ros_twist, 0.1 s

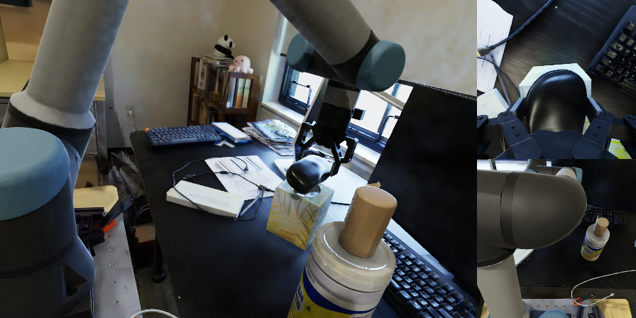R 584 58 182, -9 -3 -100, 37 -93 0, 72. Camera 85 -367 448, 48 77 -41, 87 -46 14

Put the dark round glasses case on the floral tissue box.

twist: {linear: {x: 0.000, y: -0.003, z: -0.010}, angular: {x: 0.00, y: 0.00, z: 0.00}}
gripper: {position: 0.032}
